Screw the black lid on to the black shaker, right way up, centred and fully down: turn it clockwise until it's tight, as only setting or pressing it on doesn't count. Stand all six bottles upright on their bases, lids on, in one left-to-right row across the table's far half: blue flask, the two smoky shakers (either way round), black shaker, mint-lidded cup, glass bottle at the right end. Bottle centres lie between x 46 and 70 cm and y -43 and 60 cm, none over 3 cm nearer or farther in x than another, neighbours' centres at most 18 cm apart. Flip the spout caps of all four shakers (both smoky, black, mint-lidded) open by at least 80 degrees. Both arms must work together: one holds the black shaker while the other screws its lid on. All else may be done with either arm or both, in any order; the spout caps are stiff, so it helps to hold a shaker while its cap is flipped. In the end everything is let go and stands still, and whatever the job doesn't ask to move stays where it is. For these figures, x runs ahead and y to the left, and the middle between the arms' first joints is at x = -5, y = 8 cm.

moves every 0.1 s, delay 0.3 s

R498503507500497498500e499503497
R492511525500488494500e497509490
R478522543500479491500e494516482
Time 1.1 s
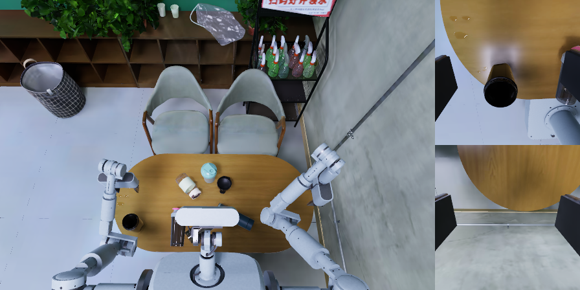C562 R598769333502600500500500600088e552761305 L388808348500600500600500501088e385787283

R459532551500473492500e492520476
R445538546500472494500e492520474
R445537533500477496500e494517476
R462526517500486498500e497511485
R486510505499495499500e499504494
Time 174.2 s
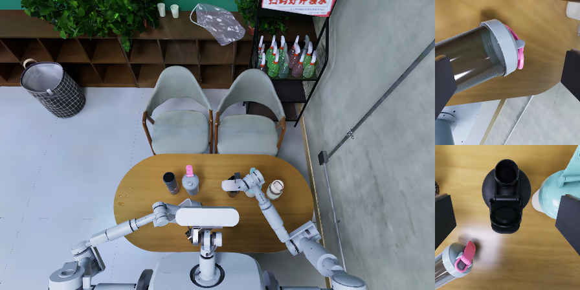C562 R523817360498594534600500506088e581787283 L480844325556583505574447541089e363781279

L529506476509534510500e537480549
L521509477510538513500e542473553
L509511483511540514500e545465552
L496512493511540516500e545460548
L484511503510537518500e545457542
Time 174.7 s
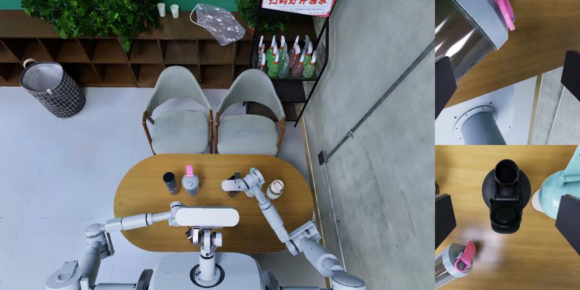C562 R523817360498594534600500506088e581787283 L493848312540591488590459486089e377772297

L478508512510533518500e541458534
L475504518509527516500e535463526
L479501518506519513500e526470517
L487500513503511508500e516482510
L496499505501504503500e506493503
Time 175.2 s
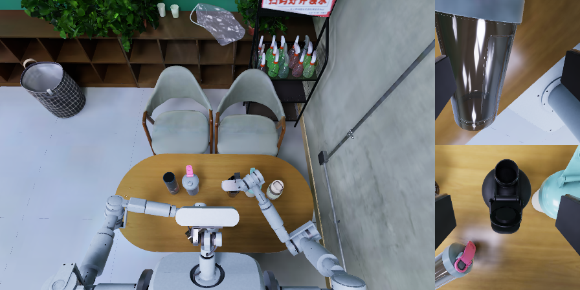C562 R523817360498594534600500506088e581787283 L484853313501600491566493426089e398754317

hold
hold
hold
hold
L500506499
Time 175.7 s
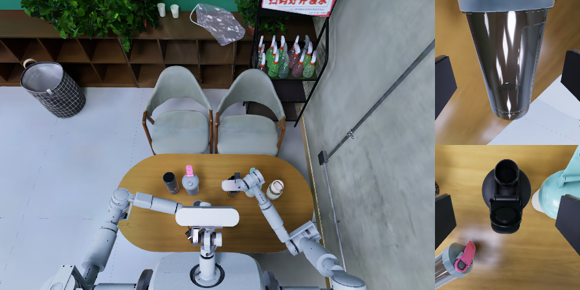C562 R523817360498594534600500506088e581787283 L481853316493600494559500419089e404748321

L500512498
L499514498500499500500
L499514498
L499513497
L499512497
L499512498
L499513499
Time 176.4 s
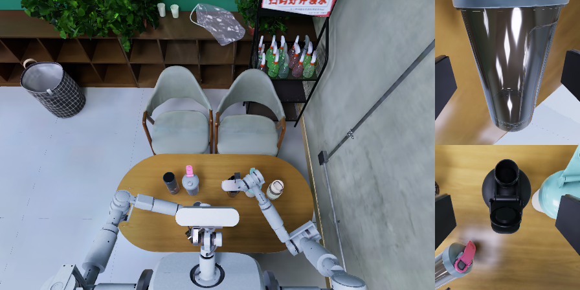C562 R523817360498594534600500506088e581787283 L480860316492600494560500420089e404751319

L499514499
L499513499
L499512499
L499511499
L499508499
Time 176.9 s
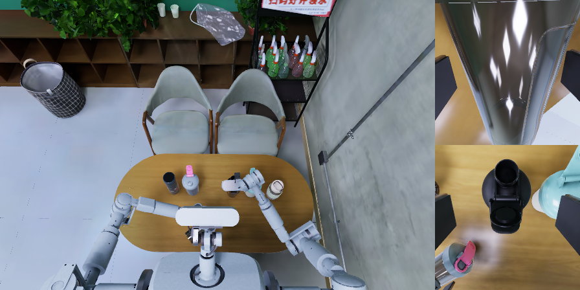C562 R523817360498594534600500506088e581787283 L480866315492600494560500420089e405754317

L499505499
L500503500
L500502500500500500460
L500501500500500500460
L500500500500500500460
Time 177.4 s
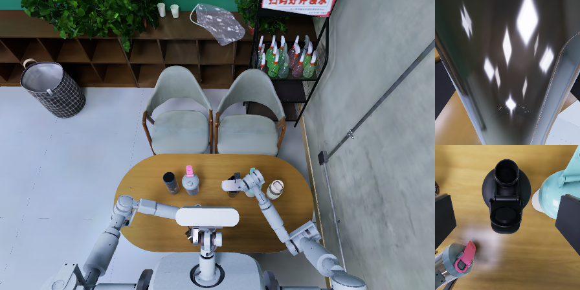C562 R523817360498594534600500506088e581787283 L480870315492600494560500420089e406756316

L500500500500500500460
L500500500500500500460
L500494500
L500488500
L500486500
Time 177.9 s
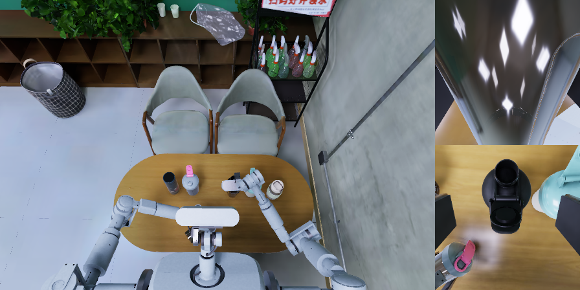C562 R523817360498594534600500506088e581787283 L480870315492600494560500420081e406755316

L500486501
L500486500
L500487500
L500493501
hold
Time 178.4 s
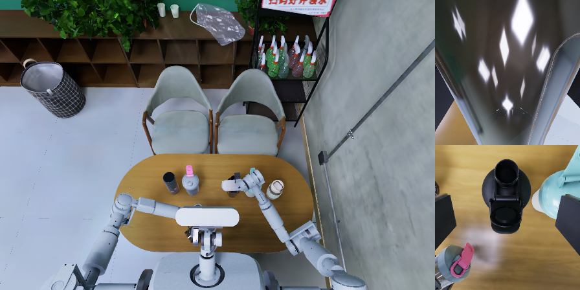C562 R523817360498594534600500506088e581787283 L480864314493600495560500420081e405753317

hold
hold
L499499504503502500490e501498501
L498494514511510502490e504493504
L499485525519518504490e509487507
L504478530524522503490e511483508
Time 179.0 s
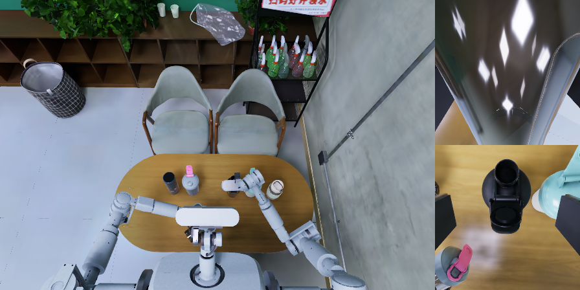C562 R523817360498594534600500506088e581787283 L480862315493600496559501419081e405751319

L510473527524523501490e511482508
L512474519519519501490e509485507
L509482511512512500490e507490504
L504493503504504500490e502496502
hold
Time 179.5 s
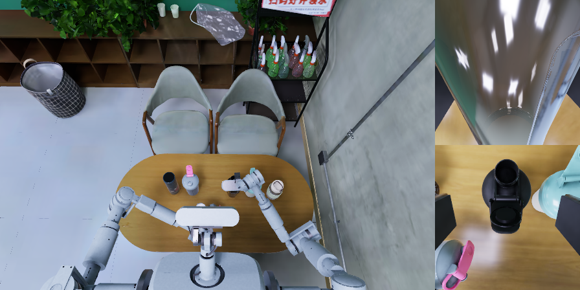C562 R523817360498594534600500506088e581787283 L482851329495592538526538411081e408745322

hold
hold
hold
L500500502501500498490e497502500
L502501507503497495490e492505499
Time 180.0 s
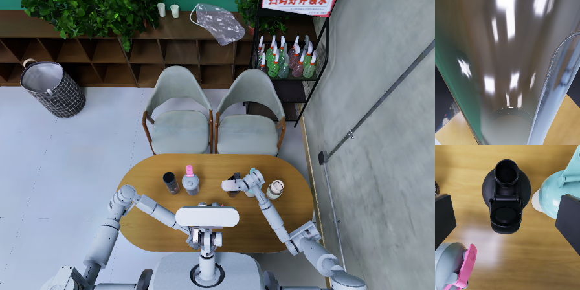C562 R523817360498594534600500506088e581787283 L483849330496591542523541412081e409744322

L502502514505494491490e487509497
L503502517507492488490e481512496
L501500520508491485490e476514494
L502499518508491482490e472516493
L499498516507490482490e471516491
L499497512506492482490e471516489
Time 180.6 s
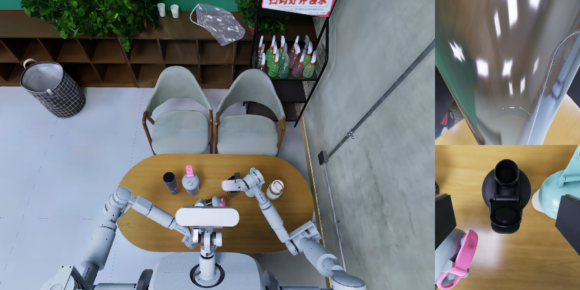C562 R523817360498594534600500506088e581787283 L486848339509584553541545421081e402748321

L498496509506493482490e471515489
L497496505505494484490e474513489
L497496502503496486490e478510490
L497497500502497490490e483507492
L497499500501499495490e491504495
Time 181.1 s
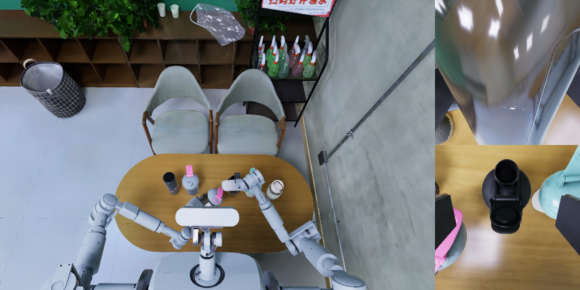C562 R523817360498594534600500506088e581787283 L486845345528570565567535434081e388755316

Le496501498
hold
hold
hold
hold
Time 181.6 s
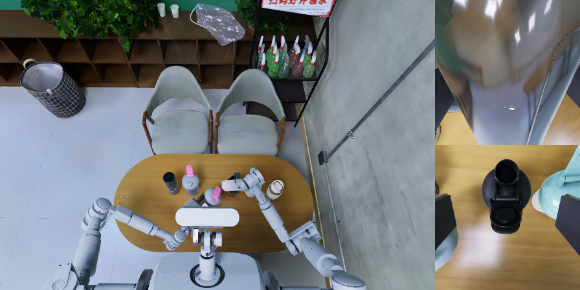C562 R523817360498594534600500506088e581787283 L486845345534566567571528436081e382758313

L501500502501499499490e501502499
L502501510503496497490e504505497
L503504518505494494490e506509495
L503505525507492492490e508512492
L503506529508491490490e511515490
L504506530509491488490e513517488
L504505529511492487490e515518486
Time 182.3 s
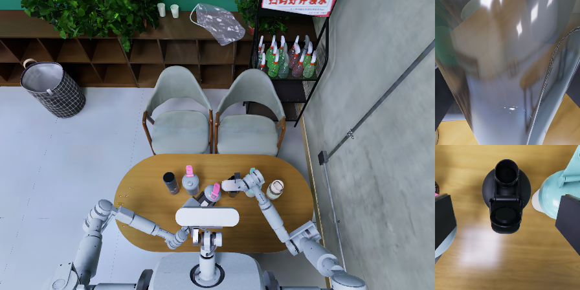C562 R523817360498594534600500506088e581787283 L487846352533558574579526445081e385761311

L505504525511493487490e516519485
L505503522510495487490e516518484
L505503517510497487490e515517484
L505502512509498489490e514516484
L506502507507500490490e513513486
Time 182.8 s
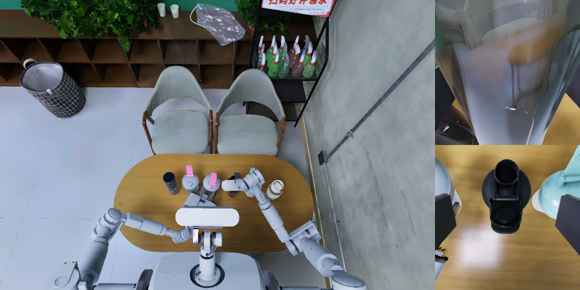C562 R523817360498594534600500506088e581787283 L489847368533533588591512461081e392770304

L504502504505501492490e510510488
L503502503504501495490e508508491
L502502501502500497490e506505494
Le503502497
hold
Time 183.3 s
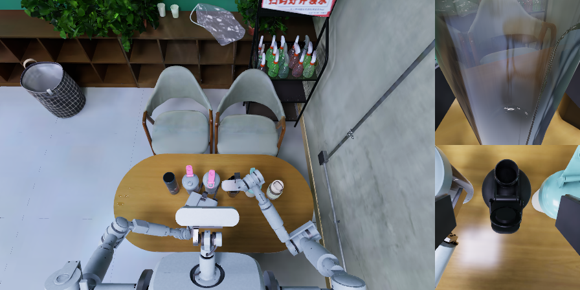C562 R523817360498594534600500506088e581787283 L491847372537517592593501463081e397776298

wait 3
R496500503e497498502
R487500511499501501500e489493510
R476500518497503501500e478485520
R466499523495504501500e469477527
R459496525495504501500e464470530
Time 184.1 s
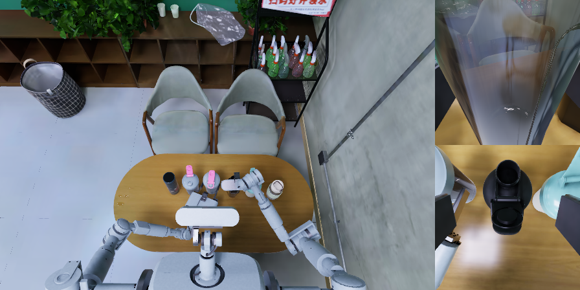C562 R520817362498594533600501506088e577784286 L492848372537515592593500463081e398777297

R456494522495503500500e463466528
R457493517495503500500e464465525
R463493511496503499500e468468519
R472493506497501499500e475474513
R483495503e486484508
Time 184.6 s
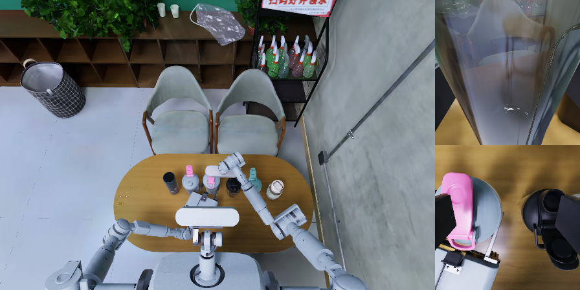C562 R500816374499597524600502498088e562771298 L492848372537515592593500463081e398777297

R494498501e494493503
hold
hold
hold
hold
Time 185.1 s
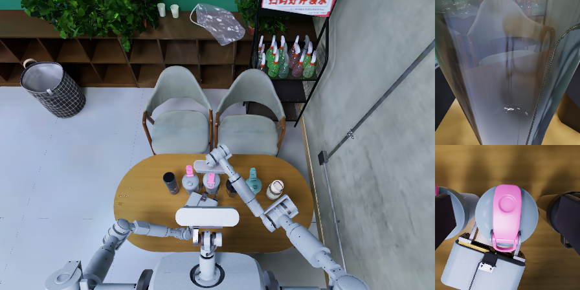C562 R491814375499598521600501497088e554763302 L492848372537515592593500463081e398777297

R500506501500501499460
R500512503500502499460
R501514503499502500478
R501513503500501500495e507497506
R501513503e508496507
R502513504500501499500
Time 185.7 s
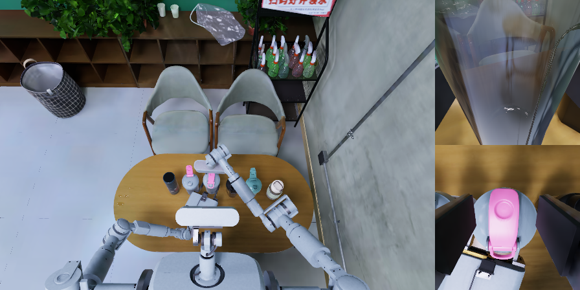C562 R492818377501598521600500495051e554762303 L492848372537515592593500463081e398777297

R501513503
R500508502
R500503500
R500503500e506496506
R500502501500501500479e506496506
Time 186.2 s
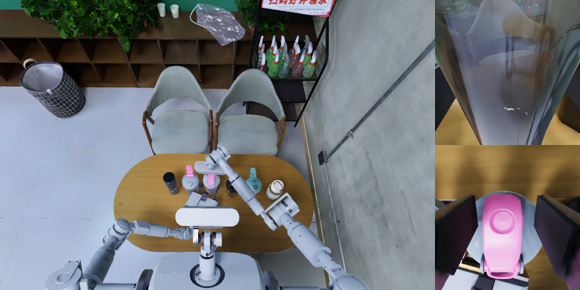C562 R492825378502598521600500493049e555762304 L492848372537515592593500463081e398777297

R502499502501501499479
R500500500500500500494
hold
hold
hold
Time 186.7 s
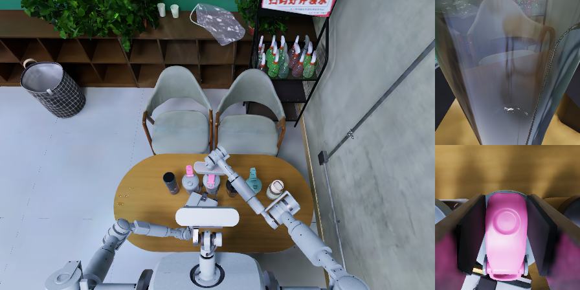C562 R491826378502598521600500493033e556761305 L492848372537515592593500463081e398777297

R500494498502500500507
R500489496505500500500
R499489496505500500500
R499490494504500500500e510502502
R500490492505500499500e512502502
R500491494505499499500
R499493492504499500500
